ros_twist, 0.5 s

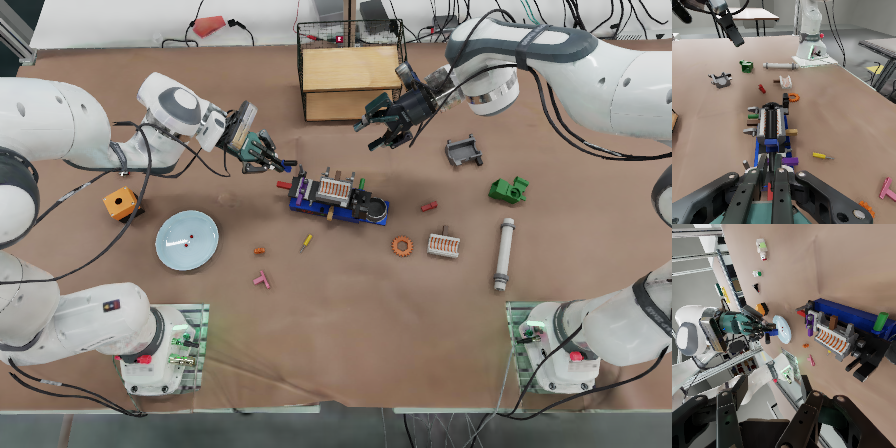R 426 -23 291, -29 83 -47, -20 -54 -82, 65. L 410 198 191, -23 -74 -64, -96 27 3, 10. Camera -57 34 1055, 33 2 -94, -1 -100 -2

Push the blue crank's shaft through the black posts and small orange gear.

right_twist: {linear: {x: 0.000, y: -0.001, z: 0.000}, angular: {x: 0.00, y: 0.00, z: 0.00}}
right_gripper: {position: 0.065}
left_twist: {linear: {x: -0.005, y: -0.109, z: 0.041}, angular: {x: -0.12, y: 0.04, z: -0.03}}
left_gripper: {position: 0.000}
